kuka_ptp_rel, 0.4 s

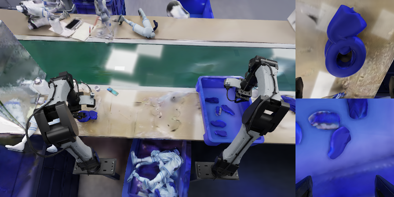R joints -19 118 110 -84 0 -92, 368 -435 152, -2 1 -100, 96 -29 -2, 70. L joints 22 99 74 -67 -1 100, 275 423 100, -5 0 -100, -98 -21 5, 97. Camera -107 48 922, 50 1 -87, 3 -100 1

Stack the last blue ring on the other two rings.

R: GRIP(70.4)
L: PTP_REL {A1 0.05, A2 0.03, A3 -0.48, A4 0.44, A5 0.04, A6 0.05}
L: GRIP(98.2)
